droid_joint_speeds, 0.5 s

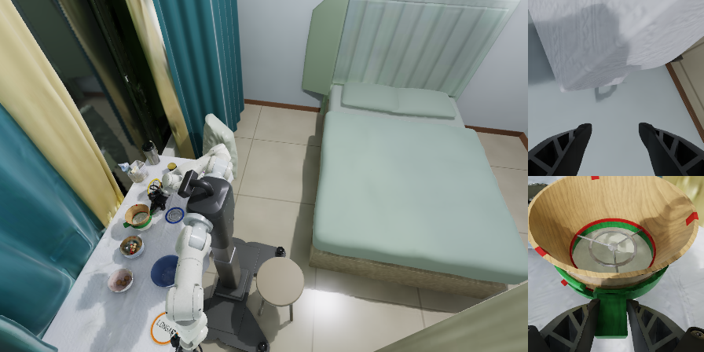R joints -67 -32 42 -112 55 38 -2, 434 -117 75, 52 48 -71, 67 -74 0, 24. L joints 57 31 30 -116 -46 6 34, 12 618 46, 27 54 -80, -40 -69 -60, 43. Camera -374 658 1519, 10 -62 -78, -99 -16 0

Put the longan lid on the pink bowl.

[0.00, 0.00, 0.00, 0.00, 0.00, 0.00, 0.00, 1.00, -0.71, -0.14, 1.01, 0.11, 0.79, 0.16, 0.60, 0.47]
